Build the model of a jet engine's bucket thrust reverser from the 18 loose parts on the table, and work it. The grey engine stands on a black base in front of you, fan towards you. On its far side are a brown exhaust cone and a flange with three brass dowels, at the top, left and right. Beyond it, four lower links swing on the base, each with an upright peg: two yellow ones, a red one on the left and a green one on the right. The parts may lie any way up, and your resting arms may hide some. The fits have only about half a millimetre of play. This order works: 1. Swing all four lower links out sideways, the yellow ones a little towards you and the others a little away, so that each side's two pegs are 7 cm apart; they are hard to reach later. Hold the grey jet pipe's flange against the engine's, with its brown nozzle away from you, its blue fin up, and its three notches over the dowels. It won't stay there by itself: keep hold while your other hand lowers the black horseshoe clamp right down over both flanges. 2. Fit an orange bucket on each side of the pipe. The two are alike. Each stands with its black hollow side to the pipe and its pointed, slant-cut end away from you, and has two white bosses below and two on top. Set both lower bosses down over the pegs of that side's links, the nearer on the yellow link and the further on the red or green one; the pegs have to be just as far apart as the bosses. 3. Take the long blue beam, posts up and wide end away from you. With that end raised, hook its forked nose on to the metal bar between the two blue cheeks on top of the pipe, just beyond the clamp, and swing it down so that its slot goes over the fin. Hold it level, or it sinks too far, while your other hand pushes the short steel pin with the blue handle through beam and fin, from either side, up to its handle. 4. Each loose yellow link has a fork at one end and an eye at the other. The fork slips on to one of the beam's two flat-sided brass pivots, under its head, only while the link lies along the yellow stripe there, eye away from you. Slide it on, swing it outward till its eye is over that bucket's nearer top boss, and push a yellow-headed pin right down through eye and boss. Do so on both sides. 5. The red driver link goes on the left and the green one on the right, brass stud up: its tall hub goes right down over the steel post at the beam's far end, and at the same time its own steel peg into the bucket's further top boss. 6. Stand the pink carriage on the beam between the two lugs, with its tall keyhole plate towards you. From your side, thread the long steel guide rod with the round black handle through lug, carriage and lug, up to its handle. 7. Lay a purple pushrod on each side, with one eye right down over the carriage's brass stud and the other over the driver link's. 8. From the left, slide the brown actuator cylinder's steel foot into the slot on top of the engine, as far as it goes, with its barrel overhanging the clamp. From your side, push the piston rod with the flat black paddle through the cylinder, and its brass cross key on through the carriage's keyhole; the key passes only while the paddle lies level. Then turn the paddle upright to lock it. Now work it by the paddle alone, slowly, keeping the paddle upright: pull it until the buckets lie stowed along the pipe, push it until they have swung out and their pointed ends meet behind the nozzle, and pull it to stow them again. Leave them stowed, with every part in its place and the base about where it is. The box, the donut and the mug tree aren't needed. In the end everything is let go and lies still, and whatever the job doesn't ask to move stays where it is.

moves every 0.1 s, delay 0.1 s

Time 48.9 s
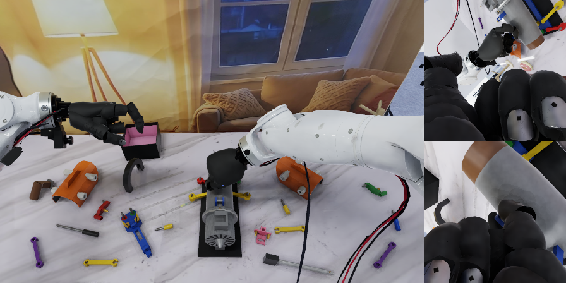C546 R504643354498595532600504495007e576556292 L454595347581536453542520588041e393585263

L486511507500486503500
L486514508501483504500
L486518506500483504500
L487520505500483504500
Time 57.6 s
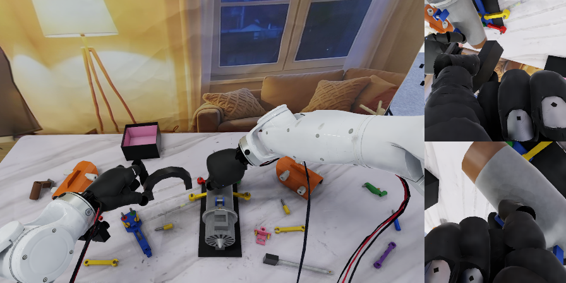C546 R504643353498595532600504495007e576556292 L464620329576559527467500594017e386594221

L530503495500513500490
L530506498500512500490
L533509501501513500490
L530508501500512500490
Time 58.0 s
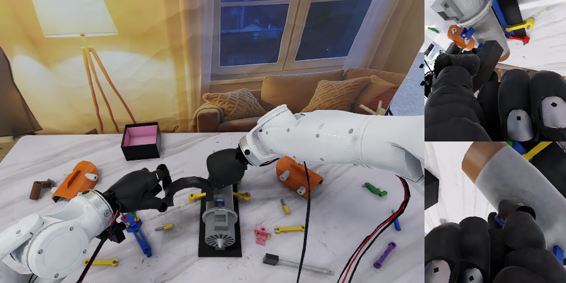C546 R504643353498595532600504495007e576556292 L478623327580559510488500599017e389598227

L528509505500510500490
L527510507500508500490
L523510506500506499490
L516511506
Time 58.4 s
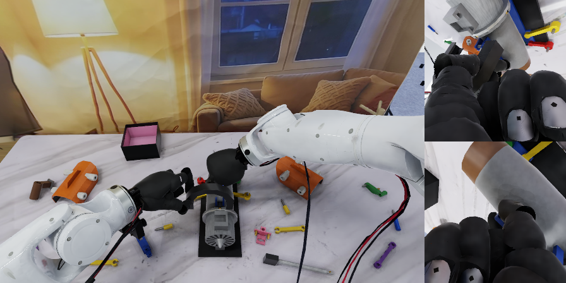C546 R504643353498595532600504495007e576556292 L487627328580559500499501600017e394602234

L510513505
L508512503
L507509503
L506507503
